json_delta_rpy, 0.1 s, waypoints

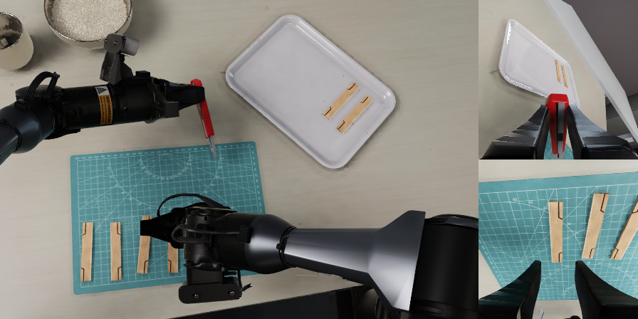R 167 -55 59, 23 -2 -97, 14 99 1, 33. L 360 -68 109, 14 -95 -28, -57 -31 76, 17. Camera -2 -1 850, 31 -15 -94, -16 -98 10

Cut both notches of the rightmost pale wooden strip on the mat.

{"right": {"position": {"x": -5.3, "y": -2.8, "z": -7.5}, "rotation": {"roll": -1.6, "pitch": 0.7, "yaw": 1.5}, "grip": 0.35}, "left": {"position": {"x": 0.2, "y": 0.4, "z": 0.3}, "rotation": {"roll": 0.1, "pitch": -0.2, "yaw": 0.0}, "grip": 0.00}}
